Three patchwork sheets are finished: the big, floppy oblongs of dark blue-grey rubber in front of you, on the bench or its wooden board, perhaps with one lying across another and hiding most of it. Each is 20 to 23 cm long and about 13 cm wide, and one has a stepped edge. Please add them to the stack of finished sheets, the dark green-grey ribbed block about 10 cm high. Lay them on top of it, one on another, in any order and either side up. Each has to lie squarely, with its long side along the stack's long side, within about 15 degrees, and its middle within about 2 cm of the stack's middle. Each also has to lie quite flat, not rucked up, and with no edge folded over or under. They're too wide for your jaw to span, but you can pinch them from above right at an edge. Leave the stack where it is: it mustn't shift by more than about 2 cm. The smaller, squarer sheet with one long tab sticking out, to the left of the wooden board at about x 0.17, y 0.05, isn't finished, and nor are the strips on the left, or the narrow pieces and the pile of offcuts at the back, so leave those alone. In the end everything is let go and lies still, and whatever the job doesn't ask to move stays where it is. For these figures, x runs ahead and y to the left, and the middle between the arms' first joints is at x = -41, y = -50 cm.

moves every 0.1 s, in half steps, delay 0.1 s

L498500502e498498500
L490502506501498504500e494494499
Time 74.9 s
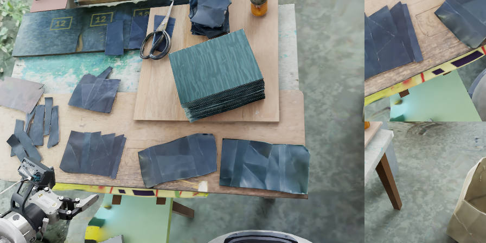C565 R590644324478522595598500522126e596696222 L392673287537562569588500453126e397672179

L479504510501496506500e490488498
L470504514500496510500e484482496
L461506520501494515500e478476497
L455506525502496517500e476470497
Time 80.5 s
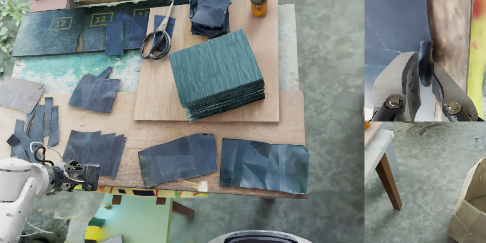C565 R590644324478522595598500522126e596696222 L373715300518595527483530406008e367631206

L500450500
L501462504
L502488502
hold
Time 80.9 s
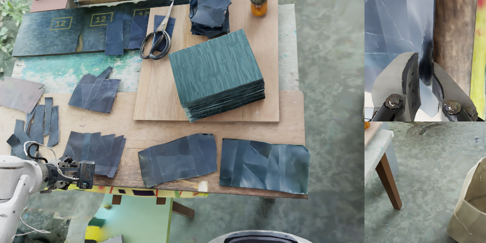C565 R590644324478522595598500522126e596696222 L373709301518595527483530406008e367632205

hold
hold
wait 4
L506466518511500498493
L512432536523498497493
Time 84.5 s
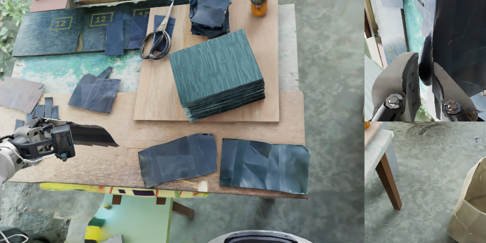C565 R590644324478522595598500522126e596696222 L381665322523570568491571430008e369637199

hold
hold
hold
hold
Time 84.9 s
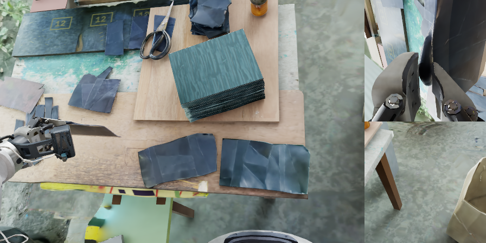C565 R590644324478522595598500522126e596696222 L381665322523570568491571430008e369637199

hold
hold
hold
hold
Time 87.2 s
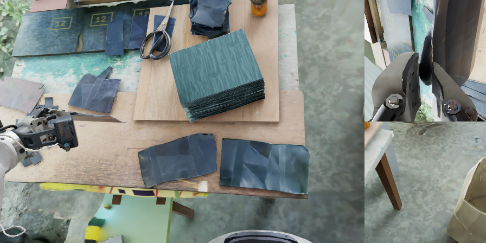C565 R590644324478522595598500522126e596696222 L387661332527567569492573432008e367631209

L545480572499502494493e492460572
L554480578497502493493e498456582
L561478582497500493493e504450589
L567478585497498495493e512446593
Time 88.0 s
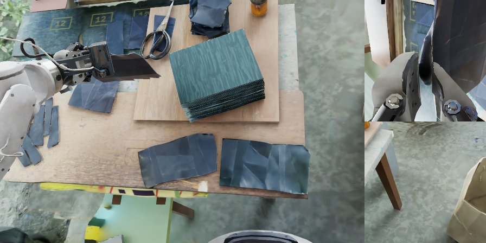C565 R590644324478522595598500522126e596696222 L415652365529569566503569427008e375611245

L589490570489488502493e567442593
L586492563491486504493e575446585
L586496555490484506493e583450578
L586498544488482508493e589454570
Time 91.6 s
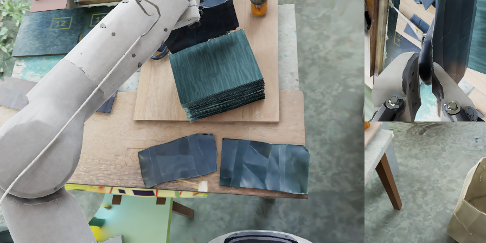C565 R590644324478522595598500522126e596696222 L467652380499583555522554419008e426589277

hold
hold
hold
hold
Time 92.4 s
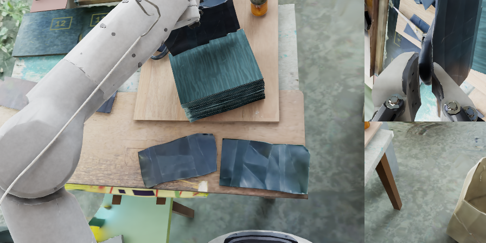C565 R590644324478522595598500522126e596696222 L467652380499583555522554419008e426589277

hold
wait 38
L498504510
L496510519
L496514526498500502493
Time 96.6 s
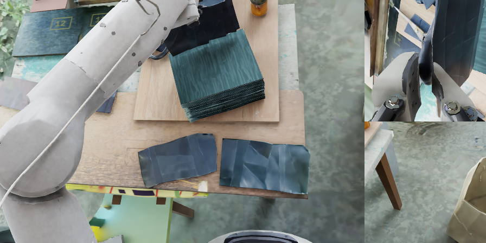C565 R590644324478522595598500522126e596696222 L466653382499584555523554419008e428591278

L496514526
L496512526
L498510518
L501516504496500499493
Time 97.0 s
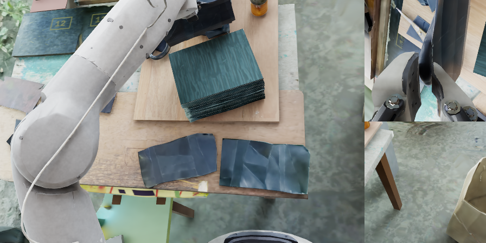C565 R590644324478522595598500522126e596696222 L465655386498584554523553418008e430594281

L503524495492502498493
L504530491492502498493
L506530491493500496493
L508530492493500496493
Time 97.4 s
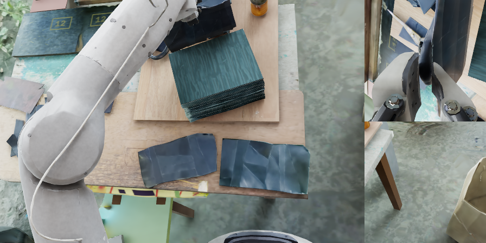C565 R590644324478522595598500522126e596696222 L465660385500587550524548416008e431596282

L506526493494500499493
L507516485492502498493
L510508476492502498493
L511504472492500498493
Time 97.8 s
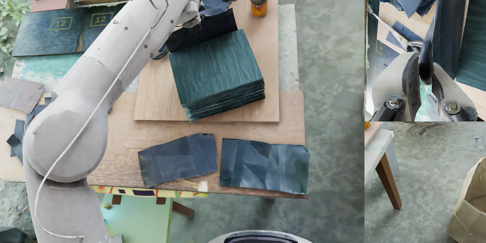C565 R590644324478522595598500522126e596696222 L466665382501589545524544413008e430597282

L511502470492500498493
L511502472493502496493
L511502472493502496493
L511502470490502498493
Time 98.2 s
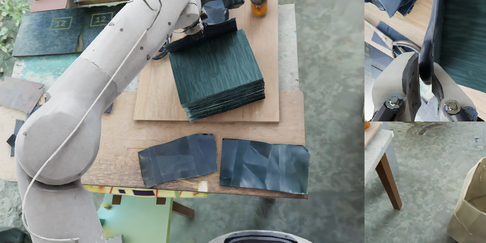C565 R590644324478522595598500522126e596696222 L467666376503592539525537411008e428595281

L511502470492502498493
L511504472492502498493
L511504470492500498493
L511504470492500498493
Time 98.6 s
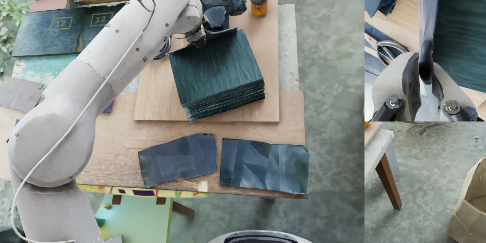C565 R590644324478522595598500522126e596696222 L469667371504594534526532409008e427594280

L511504472493502496493
L511504472495502497493
L509504471494502499493
L511508472494502499493
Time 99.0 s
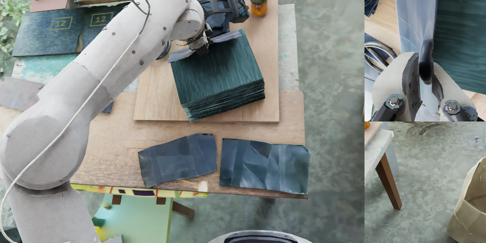C565 R590644324478522595598500522126e596696222 L470669364506596529526527407008e425593280

L510512474494500499493
L510514474494500499493
L510512474494502499493
L508512473
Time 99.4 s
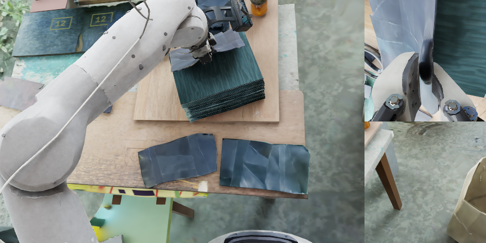C565 R590644324478522595598500522126e596696222 L472672360507597525526523406008e424593279

L508512473496500499493
L510514474494502499493
L507516477
L507518479
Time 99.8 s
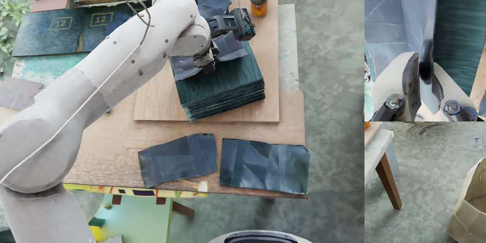C565 R590644324478522595598500522126e596696222 L473675355507597523526520406008e423593279

L506518481
L506516483
L506516485
L506514485
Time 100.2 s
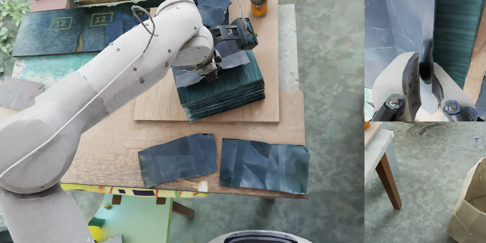C565 R590644324478522595598500522126e596696222 L474679352507597523526520406008e421593278

L505512487
L505510489
L504510491
L504510491
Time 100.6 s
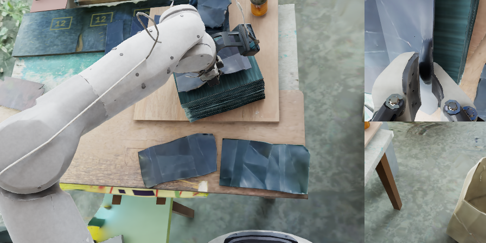C565 R590644324478522595598500522126e596696222 L474680350507597523526520406008e421593278

L502506492
L502506492
L501508494
L503508495
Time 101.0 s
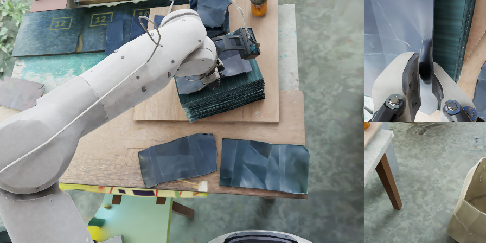C565 R590644324478522595598500522126e596696222 L475682349507597523526520406008e421593278

L503508495
L504510493
L504510493
L502508492
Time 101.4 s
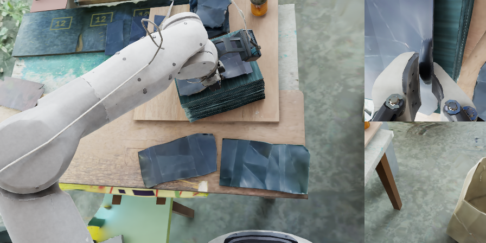C565 R590644324478522595598500522126e596696222 L475683348507597523526520406008e420593278

L501508494
L501510494
L503510495
L504510493
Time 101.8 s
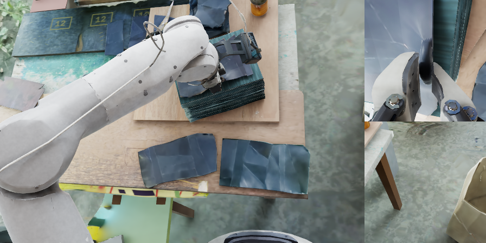C565 R590644324478522595598500522126e596696222 L475685348507597523526520406008e420593278

L503508495
L501508494
L501504496
L503502497
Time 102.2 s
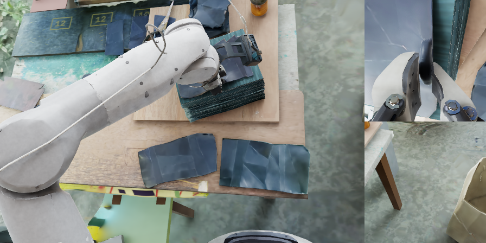C565 R590644324478522595598500522126e596696222 L475685347507597523526520406008e420594279

L503502497
L503502497
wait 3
L500500500500500498519
L500500500500500500519
L498500502500500500514
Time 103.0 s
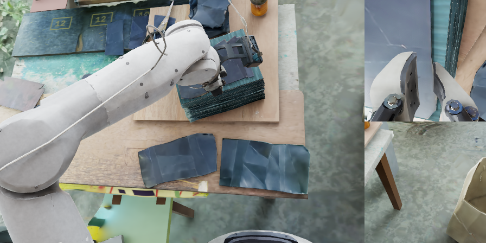C565 R590644324478522595598500522126e596696222 L475686347508597522526520405022e420594279

hold
hold
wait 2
L500478500500500500507
L500456500500500500507
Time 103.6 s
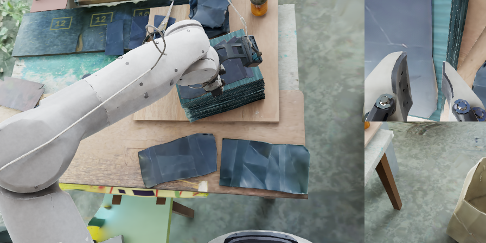C565 R590644324478522595598500522126e596696222 L475684346508597522526519405029e419592277

L511434472
L518428440
L518452447
L511476472
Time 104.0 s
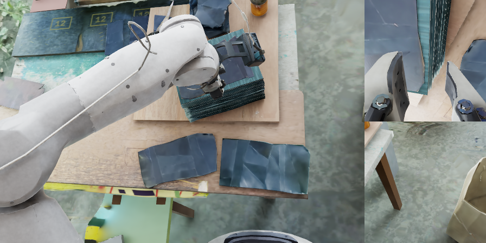C565 R590644324478522595598500522126e596696222 L478673338508597522526520405031e417587273

L502492482
L503492486
L503492486
L505492487
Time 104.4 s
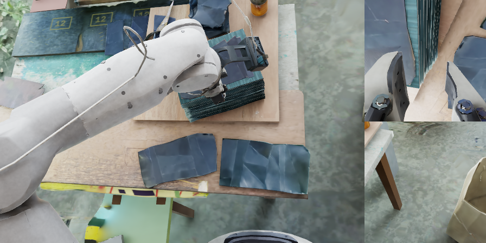C565 R590644324478522595598500522126e596696222 L478672336508597522526520405031e416585272

L503494488
L503494488
L502494490
L504494491
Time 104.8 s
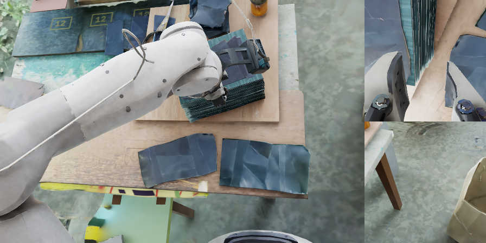C565 R590644324478522595598500522126e596696222 L478671334508597522526520405031e416584271

L502494490
L502494490
L502496492
L502496492
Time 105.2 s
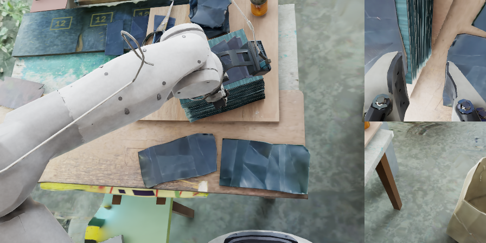C565 R590644324478522595598500522126e596696222 L479670333508597522526520405031e416584270

L502494490
L502494490
L504494493
L502496492
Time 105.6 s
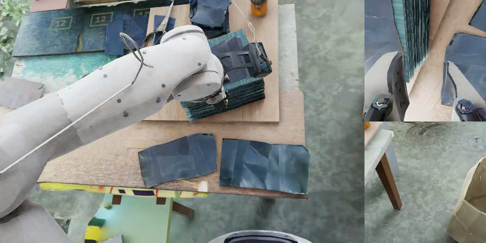C565 R590644324478522595598500522126e596696222 L479670331508597522526520405031e415583270

L502496492
L501496494
L501496496
hold
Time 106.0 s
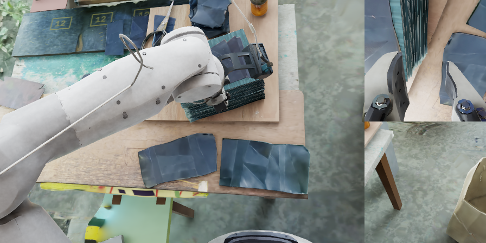C565 R590644324478522595598500522126e596696222 L479669331508597522526520405031e415583269

hold
L492508498502498502500e498498498
L468534495503496505500e493500496
L435570489506496510500e481500492
L405598474507496514500e474502488
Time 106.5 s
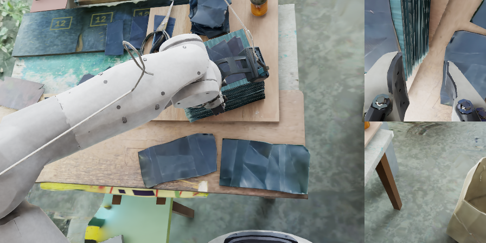C565 R590644324478522595598500522126e596696222 L473676331505596526527524407031e413583268

L390614450505500513500e469502485
L388620425504502511500e465502482
L395614402501506506500e463504481
L416602382498510502500e464504479
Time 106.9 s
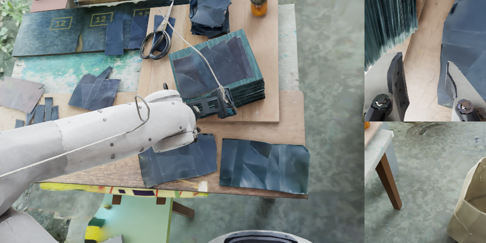C565 R590644324478522595598500522126e596696222 L451701316500595532522531408031e406584265

L441582374495508495500e468504480
L466560377492508490500e471504481
L482538399494506490500e477502484
L492520435495504493500e488502491
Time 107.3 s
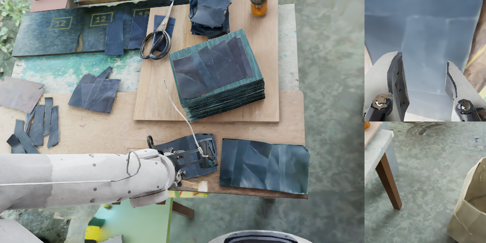C565 R590644324478522595598500522126e596696222 L445712295507595529519527406031e401584262

L496508470e495500495
L499502496
hold
hold
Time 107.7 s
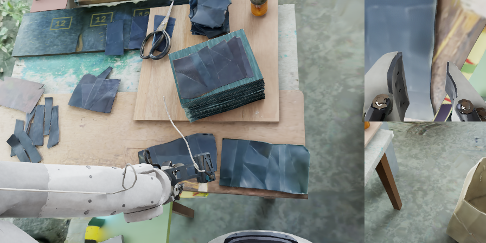C565 R590644324478522595598500522126e596696222 L444712293508596528519527405031e400585262

hold
L500502498
L500506498
L501506496
L501508496
L500508498
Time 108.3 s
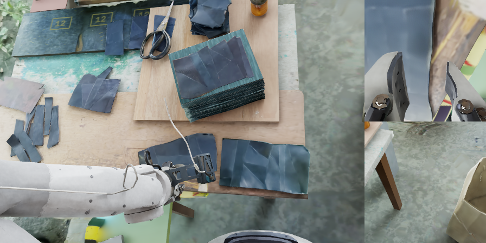C565 R590644324478522595598500522126e596696222 L444713293508596528519527405031e400585262

L500508500
L500508502
L500508502
L500508500
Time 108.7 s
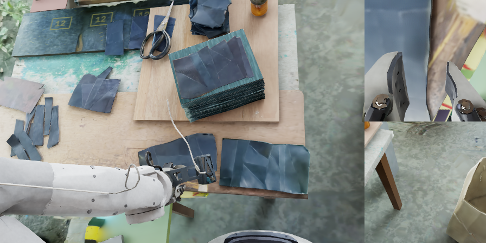C565 R590644324478522595598500522126e596696222 L444715293508596528519526405031e400586264

L500506500
L500506500
L500500500
L500500500
